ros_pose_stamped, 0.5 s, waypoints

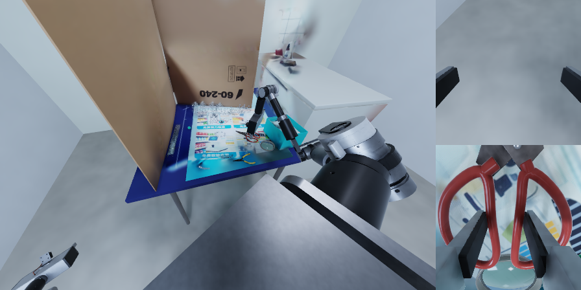R 488 -659 47, 1 0 -100, 33 -94 0, 26. L 647 416 -130, 74 1 -67, 0 -100 -2, 82. Base. Head -40 45. Camera 125 -52 657, 53 -46 -72, -65 -76 0
right_pose: {position: {x: 0.4878, y: -0.6593, z: 0.0470}, orientation: {x: 0.986, y: 0.168, z: 0.005, w: 0.002}}
right_gripper: {position: 0.0265}
left_pose: {position: {x: 0.6467, y: 0.4162, z: -0.1300}, orientation: {x: -0.914, y: 0.005, z: -0.405, w: 0.010}}
left_gripper: {position: 0.0818}
base: {forward: 0.0000, left: 0.0000, turn_left: 0.000}
head: {pan: -0.698, tilt: 0.784}

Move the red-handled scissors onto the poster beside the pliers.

right_pose: {position: {x: 0.4770, y: -0.6407, z: 0.0150}, orientation: {x: 0.985, y: 0.171, z: 0.001, w: -0.002}}
right_gripper: {position: 0.0141}
left_pose: {position: {x: 0.6467, y: 0.4161, z: -0.1300}, orientation: {x: -0.914, y: 0.005, z: -0.405, w: 0.010}}
base: {forward: -0.0002, left: 0.0000, turn_left: 0.000}
head: {pan: -0.696, tilt: 0.784}
